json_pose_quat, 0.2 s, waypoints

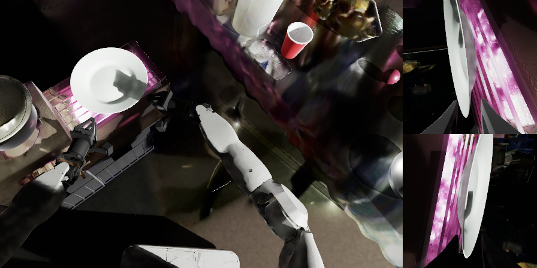R 702 170 224, 32 91 -28, 2 28 96, 23. L 590 361 217, 95 -15 -27, -26 8 -96, 23. Base. Camera 220 33 1212, 34 -6 -94, 6 -99 8
{"right": {"position": [0.702, 0.170, 0.224], "rotation": [0.125, 0.106, 0.792, 0.589], "gripper": 0.023}, "left": {"position": [0.590, 0.361, 0.217], "rotation": [0.401, -0.506, 0.617, -0.450], "gripper": 0.023}, "base": [0.000, 0.000, 0.000]}

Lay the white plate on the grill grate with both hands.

{"right": {"position": [0.689, 0.144, 0.232], "rotation": [0.128, 0.109, 0.793, 0.585], "gripper": 0.024}, "left": {"position": [0.566, 0.350, 0.226], "rotation": [0.398, -0.505, 0.622, -0.448], "gripper": 0.024}}
